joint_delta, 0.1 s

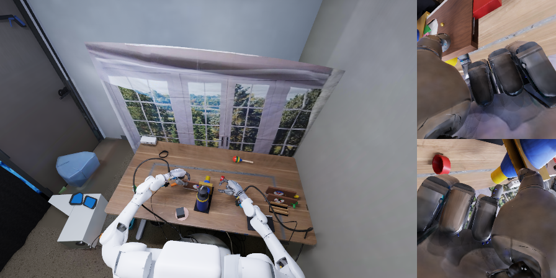R joints -61 -47 -19 -110 -7 1 6, 527 -117 147, 12 76 -64, -99 16 0, 31, tips -45 -148 227, -42 -187 226, -17 -148 123, 4 -150 118, 19 -160 112. L joints 40 47 23 -94 23 -17 -26, 561 111 131, -6 -40 -91, 98 -17 2, 9, tips -63 150 220, -64 169 221, -34 144 124, -13 145 122, 3 152 113. Camera -98 -29 1280, 69 1 -72, 5 -100 4

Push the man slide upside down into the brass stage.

R500500500500500500500502t500500500i500501500l500500500 L498498503498500502501491t500500500i500500500
